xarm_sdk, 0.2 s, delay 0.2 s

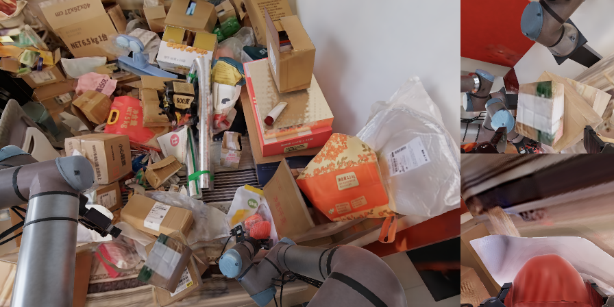R 348 -139 90, 35 -52 -78, 38 84 -39, 84. L 370 328 474, -48 -51 -71, 34 64 -69, 87. Camera 148 43 1115, 54 -12 -83, -22 -98 0
right.set_servo_cartesian([348.4, -138.5, 89.8, -153.5, 29.5, 169.3])
right.set_gripper_position(810)
left.set_servo_cartesian([369.6, 328.2, 474.3, -136.1, -7.6, 144.8])
left.set_gripper_position(848)

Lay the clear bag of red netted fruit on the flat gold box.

right.set_servo_cartesian([354.6, -115.8, 132.9, -153.5, 29.7, 169.2])
right.set_gripper_position(585)
left.set_servo_cartesian([369.4, 328.1, 474.5, -136.1, -7.7, 144.8])
left.set_gripper_position(850)
